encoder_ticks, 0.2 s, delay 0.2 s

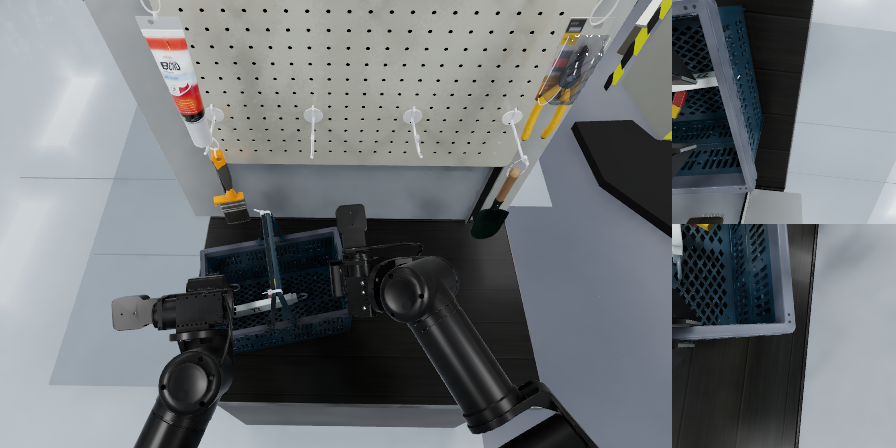R joints -28 -7 32 -81 -62 60 -50, 534 -30 149, 52 9 -85, 18 -98 0, 10. L joints -2 11 -21 -108 90 -28 80, 467 211 184, 48 9 -87, 87 11 49, 45. Camera 155 -6 950, 52 -1 -86, -2 -100 0
1733,1970,2406,1130,1338,2726,1482,10,2025,2174,1813,817,3073,1726,2954,45

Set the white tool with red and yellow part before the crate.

1715,1950,2454,1139,1282,2689,1461,0,1948,2181,1766,954,3165,1666,2928,45
